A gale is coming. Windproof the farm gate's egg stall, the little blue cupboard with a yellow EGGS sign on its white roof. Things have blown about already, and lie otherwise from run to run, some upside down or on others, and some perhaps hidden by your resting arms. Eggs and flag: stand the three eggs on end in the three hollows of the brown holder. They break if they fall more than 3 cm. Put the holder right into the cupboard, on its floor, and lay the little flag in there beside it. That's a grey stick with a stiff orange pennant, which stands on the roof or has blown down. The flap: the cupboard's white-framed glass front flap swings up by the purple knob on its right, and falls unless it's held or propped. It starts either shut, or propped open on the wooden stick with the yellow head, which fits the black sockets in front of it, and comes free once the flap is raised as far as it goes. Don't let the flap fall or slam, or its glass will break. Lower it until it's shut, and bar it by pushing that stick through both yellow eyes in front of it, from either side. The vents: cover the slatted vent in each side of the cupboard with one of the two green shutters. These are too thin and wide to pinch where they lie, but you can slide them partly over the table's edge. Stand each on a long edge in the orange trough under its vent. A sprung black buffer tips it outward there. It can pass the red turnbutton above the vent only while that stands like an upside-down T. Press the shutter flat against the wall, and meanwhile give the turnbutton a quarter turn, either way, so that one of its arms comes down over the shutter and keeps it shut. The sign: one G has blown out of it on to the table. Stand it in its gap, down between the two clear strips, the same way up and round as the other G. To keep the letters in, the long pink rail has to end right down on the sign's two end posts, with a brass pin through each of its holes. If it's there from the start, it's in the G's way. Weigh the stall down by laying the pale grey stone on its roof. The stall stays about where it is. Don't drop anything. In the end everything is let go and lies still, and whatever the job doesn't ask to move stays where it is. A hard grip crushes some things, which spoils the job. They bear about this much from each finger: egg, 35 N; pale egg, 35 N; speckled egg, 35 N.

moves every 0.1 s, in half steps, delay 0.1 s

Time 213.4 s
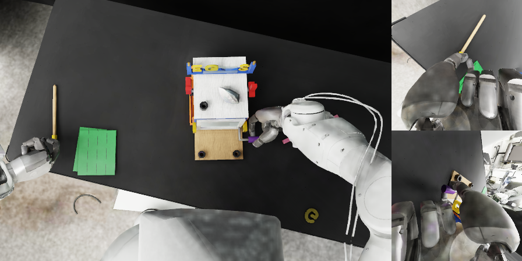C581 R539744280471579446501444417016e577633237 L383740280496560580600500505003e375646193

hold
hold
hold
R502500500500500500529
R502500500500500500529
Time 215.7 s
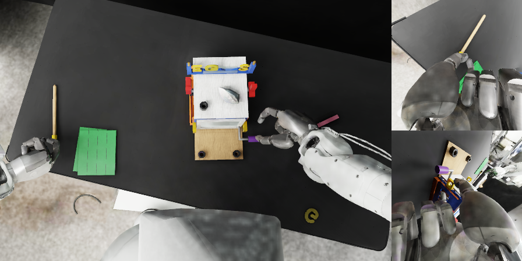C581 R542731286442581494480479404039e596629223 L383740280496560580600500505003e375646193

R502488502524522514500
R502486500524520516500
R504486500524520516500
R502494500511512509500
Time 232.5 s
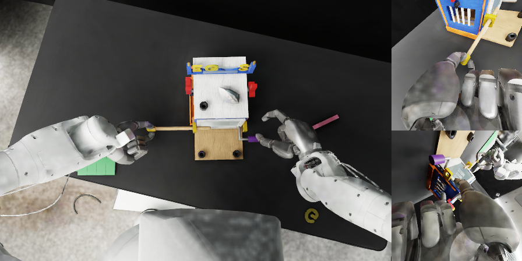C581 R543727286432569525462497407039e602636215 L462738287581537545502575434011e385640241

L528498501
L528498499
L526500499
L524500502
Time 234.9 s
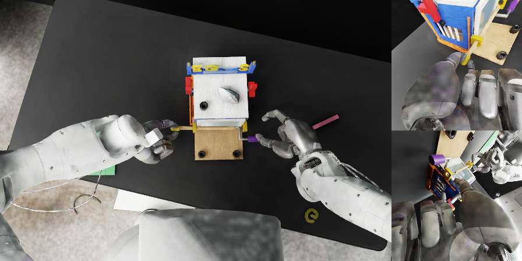C581 R543727286432569525462497407040e602636215 L480738288581537545502575434011e392647245

L506500501
L506500501
L502500500
hold
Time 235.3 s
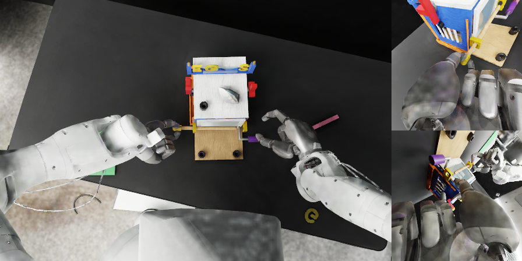C581 R543727286432569525462497407040e602636215 L481738288581537545502575434011e393648245

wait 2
L500498500500496504492
L500494498501492510492
L500496498501496508492
hold
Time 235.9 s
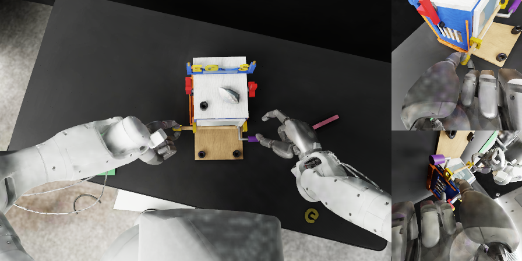C581 R543727286432569525462497407040e602636215 L481737287578540547501575434011e393648245

hold
hold
L502500500
L504500500
L506498499
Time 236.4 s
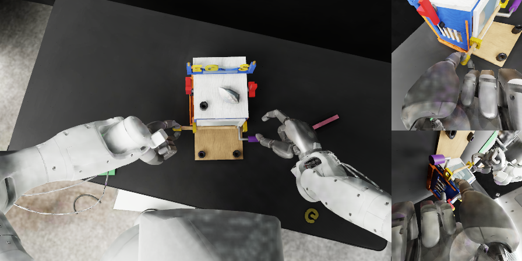C581 R543727286432569525462497407040e602636215 L481737287578541547500575434011e393648245

L508498499498500502492
L506500499
L504500502
L506500501
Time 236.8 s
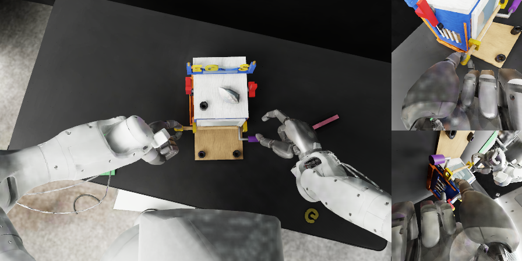C581 R543727286432569525462497407040e602636215 L482737287578542547500575434011e394648246

L508500499
L506500499
L506500499e505492512
L506500499e505492512
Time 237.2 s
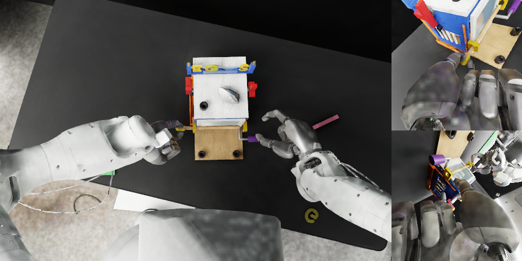C581 R543727286432569525462497407040e602636215 L484737287578542547500575433011e394649246

L506498501
L506500499
L506500501
L506500501
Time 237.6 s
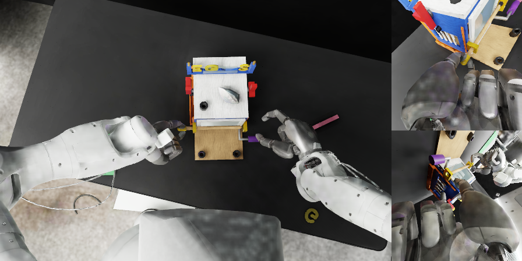C581 R543727286432569525462497407040e602636215 L485737287578542547500575434011e395648247

L506500499
L506500499
L506500499
L506500499e507494511
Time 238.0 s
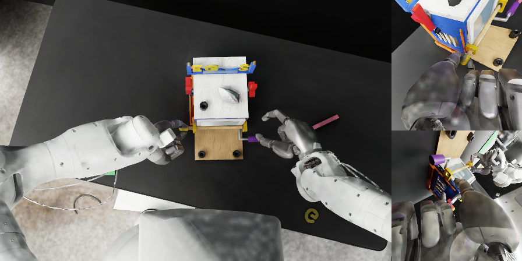C581 R543727286432569525462497407040e602636215 L486737287578542547500575434011e396648248

L506500499e507492511
L508498503
L508500501
L506500499
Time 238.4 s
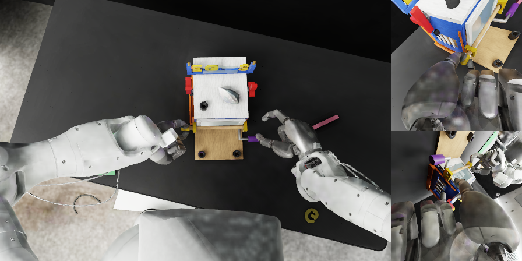C581 R543727286432569525462497407040e602636215 L487737287578542547500575434011e397648249

L504500500
L506500499
L508500499
L506500501
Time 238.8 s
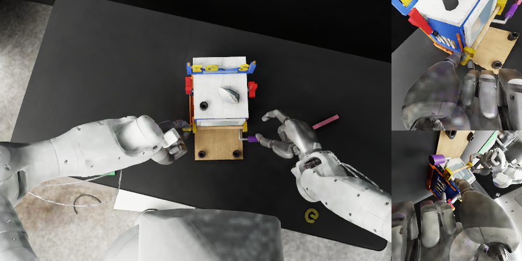C581 R543727286432569525462497407040e602636215 L488737287578542547500575434011e398648250

L506500501
L506498499
Le505492510
Le505492510
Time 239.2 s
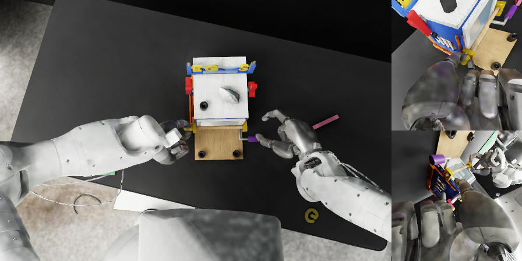C581 R543727286432569525462497407040e602636215 L489737287578542547500575433010e399648250

hold
hold
hold
L500500500502500500522
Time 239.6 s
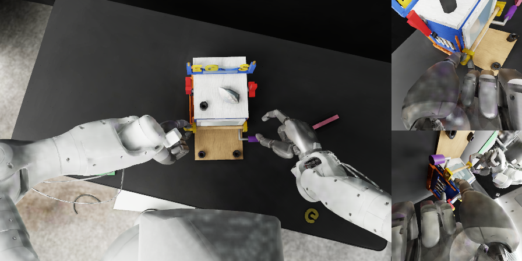C581 R543727286432569525462497407040e602636215 L489737287578542547500575433010e399647251

L500500500502500500522
L500500500500500500514
hold
hold
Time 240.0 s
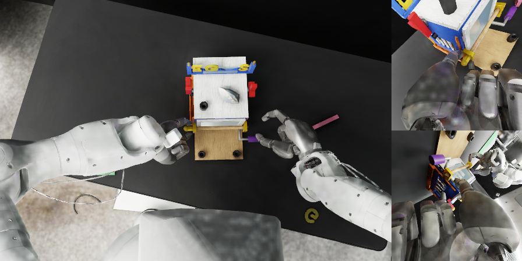C581 R543727286432569525462497407040e602636215 L490737287578542547500575434027e399647251

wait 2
L488498497
L477496494
L474496497
L476496496
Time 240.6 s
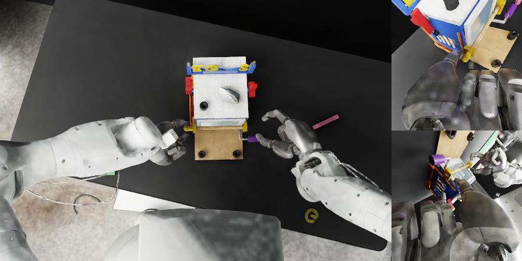C581 R543727286432569525462497407040e602636215 L487736287578542547500575434027e397646250

L483496496
L469464493
L451432489
L464456498
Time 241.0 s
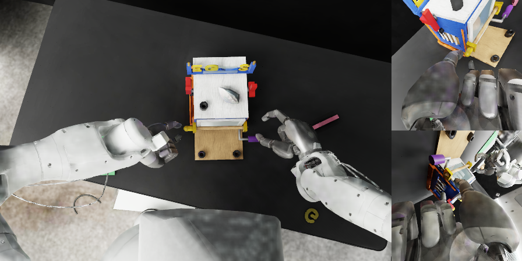C581 R543727286432569525462497407040e602636215 L481731285578542547500575434027e392642248

L488490503
hold
hold
L503498508502500500500e502502502
L503498528512500495500e504502504
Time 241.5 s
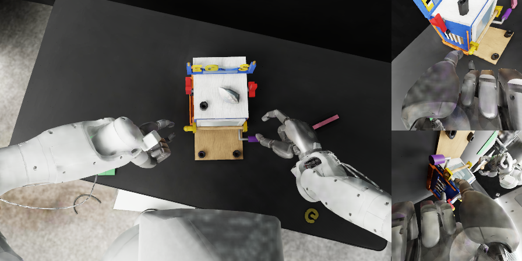C581 R543727286432569525462497407040e602636215 L477727285578542547500575434027e388638246

L503494554521502490500e509502507
L508488574529506489500e513504511
L511482583537512486500e518506514
L511478583539518484500e520506516
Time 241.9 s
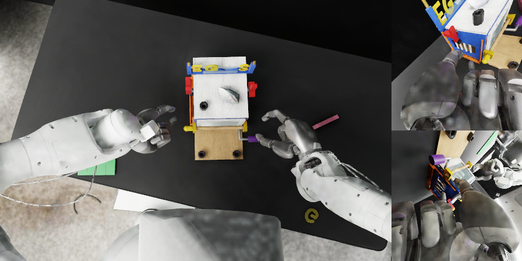C581 R543727286432569525462497407040e602636215 L478726296581530551503584446027e390639247

L510474577541524486500e520504518
L510472563541530488500e522504518
L509472547537536490500e522504518
L505478532534540495500e522502518
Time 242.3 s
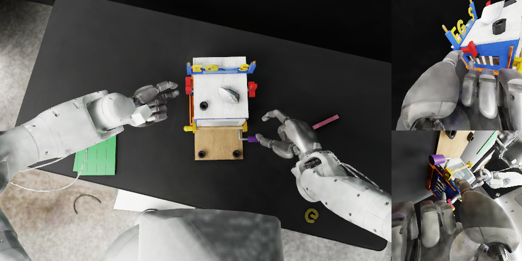C581 R543727286432569525462497407040e602636215 L480720314593503537506597477027e395640252

L502486516530542499500e522502518
L497492506522540502500e520502514
L496498498517534504500e515500513
L494500497513524505500e511500509
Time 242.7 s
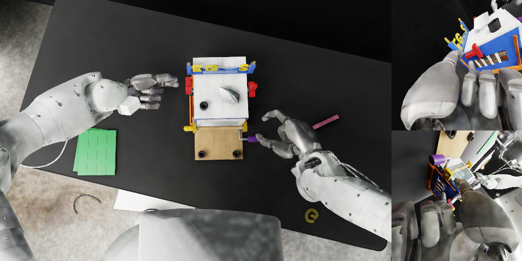C581 R543727286432569525462497407040e602636215 L480717317600498507502600496027e399640255

L496500496506514503500e507500505
L500500498502506500500e504500502
hold
hold
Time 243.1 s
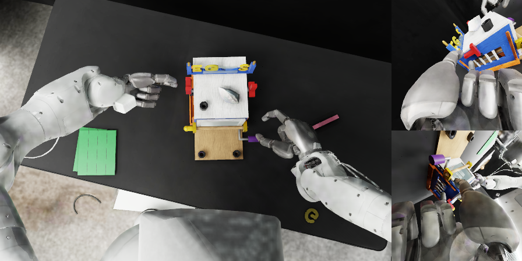C581 R543727286432569525462497407040e602636215 L479717316600500498500600500027e400640256

hold
hold
L506500499500500500523
L514500497500500502523
L522500498500500502511
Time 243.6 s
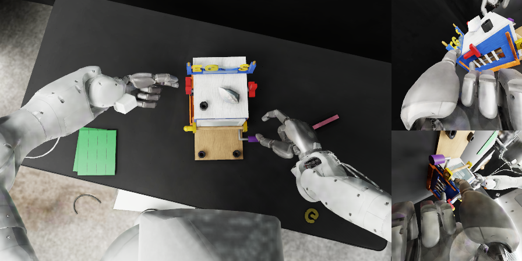C581 R543727286432569525462497407040e602636215 L480717316600500498500600500043e401640256

L526500501
L520500502
L518500502
L524500502
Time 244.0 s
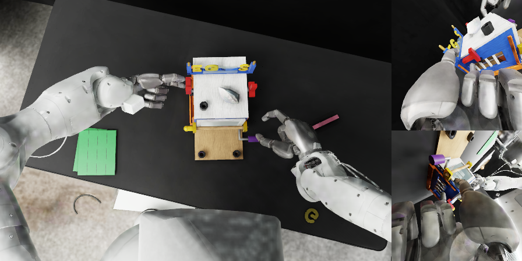C581 R543727286432569525462497407040e602636215 L485718316600501498499600500049e402641257

L520498502
L507492505
L501488510e505486510
L501486508e503482510
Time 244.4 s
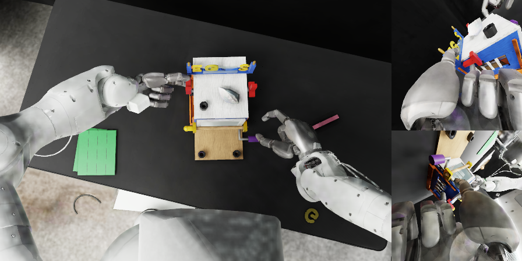C581 R543727286432569525462497407040e602636215 L488717316600501498499600500049e404641258

L501482508
L499484506
L498484504
L500482502
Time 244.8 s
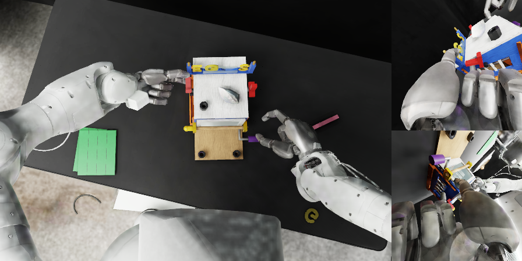C581 R543727286432569525462497407040e602636215 L488714317600501498499600500049e404638259

L500482500
L500484498
L500484498
L500484496
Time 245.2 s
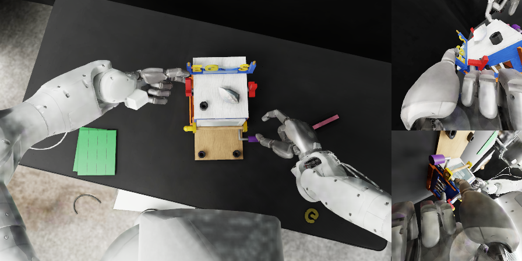C581 R543727286432569525462497407040e602636215 L488710317600501498499600500049e402636259

L499486494
L499488492e494482503
L499488492e494480503
L501486490
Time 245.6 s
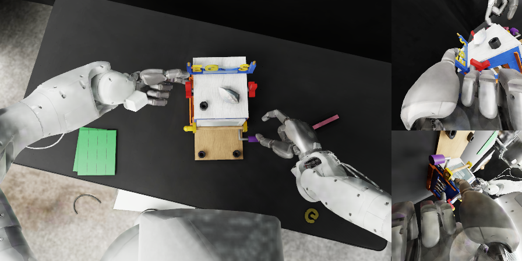C581 R543727286432569525462497407040e602636215 L488708315600501498499600500049e400633258

L499490488
L499496494
hold
L494502505
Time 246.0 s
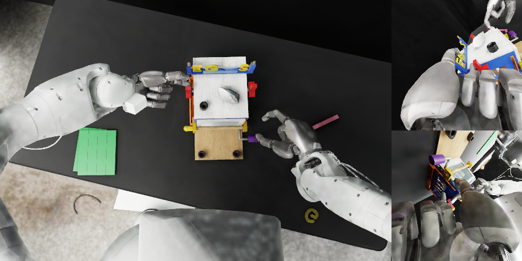C581 R543727286432569525462497407040e602636215 L488706313600500498500600500049e399631258

L491504509
L482502504
L476500500
L474500501
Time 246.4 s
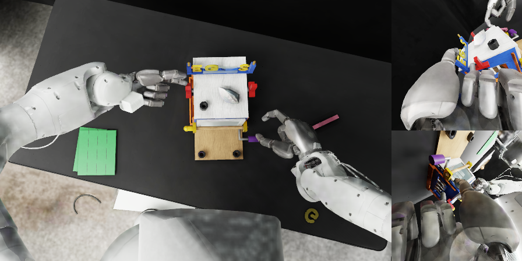C581 R543727286432569525462497407040e602636215 L485706314600500498500600500049e398631257

L478500498
L480500498
L480502500
L482502500
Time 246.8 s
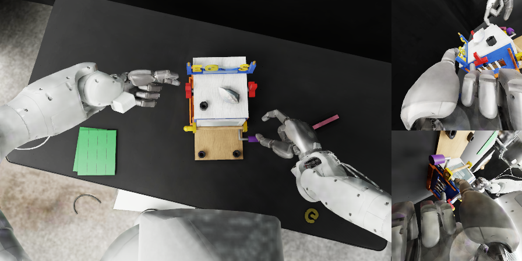C581 R543727286432569525462497407040e602636215 L480706314600500498500600500049e396630256

L484500500
L488500499e500488502
L480480500e490476497
L470456503
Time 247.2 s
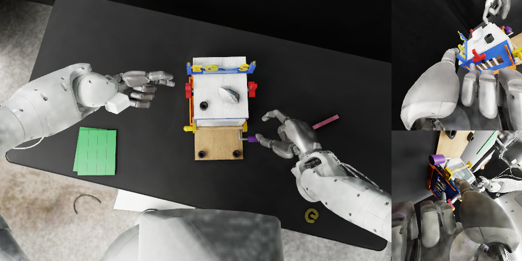C581 R543727286432569525462497407040e602636215 L477707314600501498499600500049e395629256

L478472502
L494494503
hold
hold
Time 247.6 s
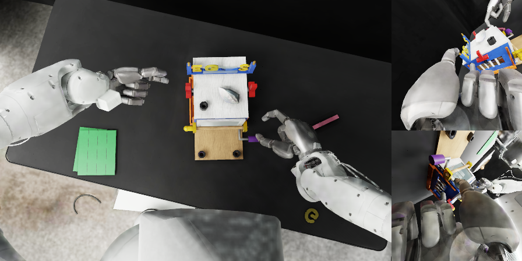C581 R543727286432569525462497407040e602636215 L473701314600501498499600500049e392626254

hold
L500502496e498502498
L497510490504502502500e495508494
L494522484507504505500e493514489
L492532477509504507500e488520485
L489540471511504509500e484524480
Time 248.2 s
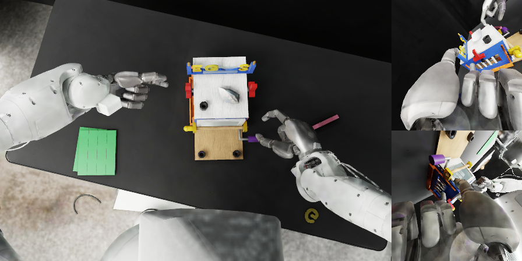C581 R543727286432569525462497407040e602636215 L473704312600503496498600503049e391627252

L483544468513504513500e481526474
L478546464518506514500e479526468
L472544465522506514500e478526464
L466542465524506516500e476524460
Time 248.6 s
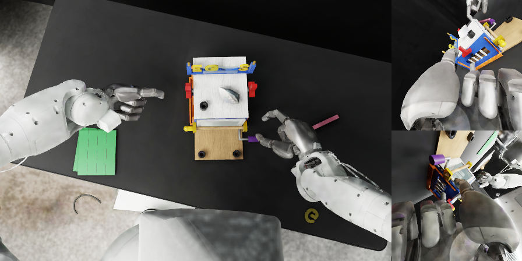C581 R543727286432569525462497407040e602636215 L470712305599512492489598515049e387633247

L463540468526508517500e476520458
L459534472528508519500e476516458
L457528474530508521500e475510456
L455522476530508521500e477506456
